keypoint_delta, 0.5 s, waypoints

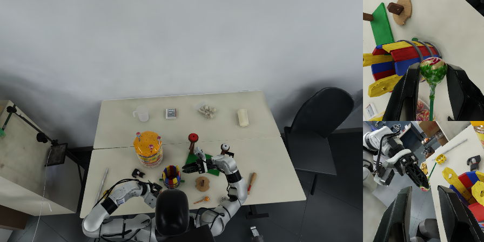R 16 914 353, -98 16 -15, -1 66 75, 25. L -108 1008 282, 62 76 17, -55 58 -60, 25. Camera 1159, 0 82 57, 100 0 0

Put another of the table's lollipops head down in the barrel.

R500500500501497497501503504 L519487476531465540507488497
